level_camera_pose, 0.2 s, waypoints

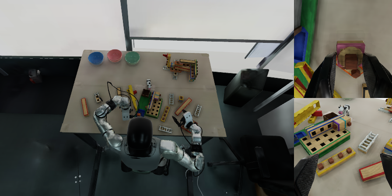R 231 1007 428, -52 30 80, 84 1 54, 80. L -124 1087 469, 1 100 1, -100 1 -8, 31. Camera 1139, 2 88 48, 100 -2 0
R558752357448530580584501554080 L469772367501600501400501492031

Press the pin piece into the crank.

R558752357448530580584502554082 L468771368501600500404501471000
